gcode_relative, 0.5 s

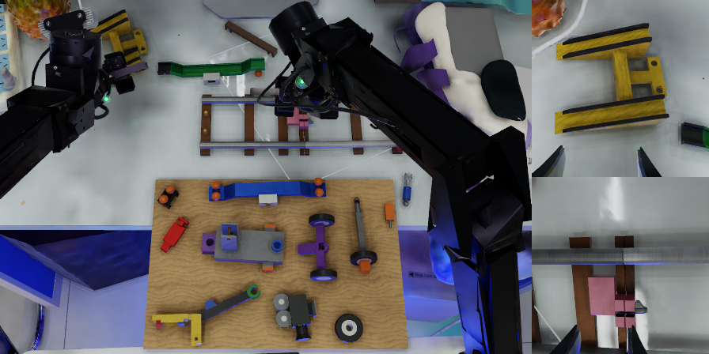R 434 -81 55, 25 7 -96, -3 -100 -8, 26. L 501 235 78, 72 6 -69, 19 -97 12, 42. Camera -5 -2 855, 37 -2 -93, -4 -100 1

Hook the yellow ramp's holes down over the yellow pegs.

T1 G91 G1 X-0.1 Y0.0 Z-0.2 A-0.2 B-0.2 C0.1 S25.9
T2 G91 G1 X46.1 Y-7.5 Z-14.0 A1.9 B6.2 C2.6 S32.4
